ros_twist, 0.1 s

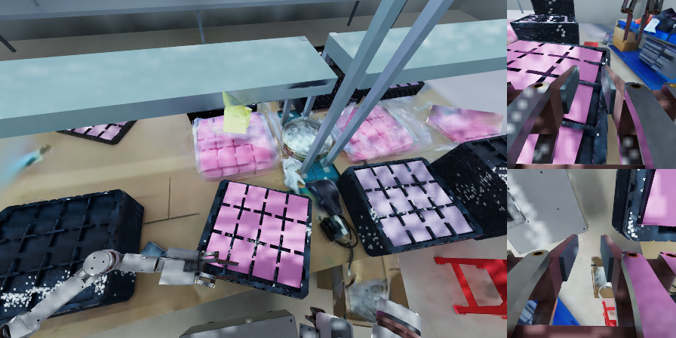R 334 -219 151, -1 1 -100, 94 -34 -1, 27. L 492 -27 159, -18 -93 -32, -98 18 3, 27. Base. Camera 466 -68 772, 51 -10 -85, -14 -99 3

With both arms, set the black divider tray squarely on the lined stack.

right_twist: {linear: {x: 0.000, y: 0.000, z: 0.000}, angular: {x: 0.00, y: 0.00, z: 0.00}}
right_gripper: {position: 0.026}
left_twist: {linear: {x: 0.008, y: 0.178, z: -0.036}, angular: {x: 0.26, y: -0.20, z: -0.35}}
left_gripper: {position: 0.027}
cmd_vel: {linear: {x: 0.000, y: 0.000}, angular: {z: 0.00}}
